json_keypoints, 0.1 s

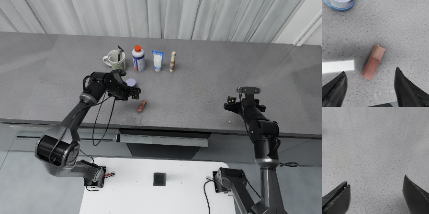R 272 -305 195, 82 -4 -56, -3 -100 2, 59. L 315 143 114, 29 -30 -91, -2 -95 31, 51. Camera -109 8 795, 48 0 -88, 3 -100 2
{"right": {"points": [173.0, -300.6, 262.8, 273.3, -265.8, 194.3, 270.6, -345.0, 196.0]}, "left": {"points": [281.0, 179.3, 223.6, 314.5, 109.1, 125.5, 316.2, 177.1, 103.4]}}

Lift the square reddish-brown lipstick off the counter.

{"right": {"points": [188.7, -300.5, 251.4, 284.6, -263.3, 177.8, 282.2, -343.2, 177.6]}, "left": {"points": [266.6, 162.9, 203.8, 293.1, 104.8, 96.0, 308.0, 174.8, 86.1]}}
